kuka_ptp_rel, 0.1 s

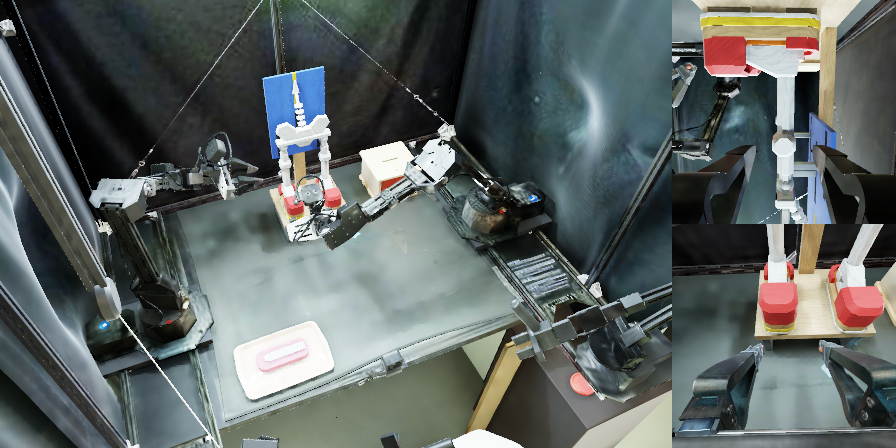R joints 9 42 -28 123 -92 -72, 102 55 140, 86 -4 -52, -4 -100 1, 61. L joints 66 -5 43 85 -65 -53, 241 148 217, -2 -98 -22, 100 -2 0, 44. Camera -826 349 1153, 63 -26 -73, -38 -92 0

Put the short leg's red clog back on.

R: PTP_REL {A1 0.35, A2 -0.18, A3 0.06, A4 0.08, A5 -0.33, A6 0.09}
R: GRIP(61.8)
L: GRIP(44.2)
